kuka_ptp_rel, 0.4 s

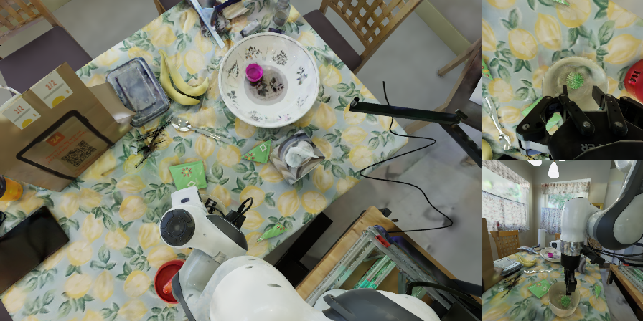R joints 20 17 -10 -146 1 162 -5, 442 68 102, -1 -5 -100, -25 97 -5, 51. Camera 364 -5 1060, 13 -14 -98, -73 -68 0

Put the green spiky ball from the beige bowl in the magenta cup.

PTP_REL {A1 -1.53, A2 2.34, A3 1.37, A4 0.70, A5 1.85, A6 1.90, A7 -0.36}
GRIP(50.4)
